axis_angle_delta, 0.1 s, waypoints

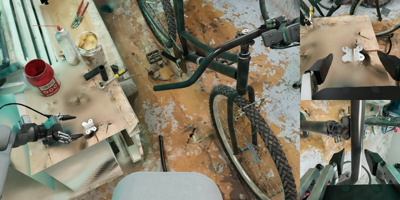R 658 -316 363, 59 24 -77, 68 36 63, 42. L 447 358 59, 39 -69 -61, -87 -49 -1, 82. Camera 9 -3 1113, 47 6 -88, 3 -100 -5

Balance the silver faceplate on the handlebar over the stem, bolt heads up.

right position: -3.2 -0.3 3.3; rotation: 0.13 -0.16 0.98 0.2; gripper: 5.8
left position: 1.2 -1.4 -2.8; rotation: -0.88 0.01 0.47 0.7; gripper: 8.2
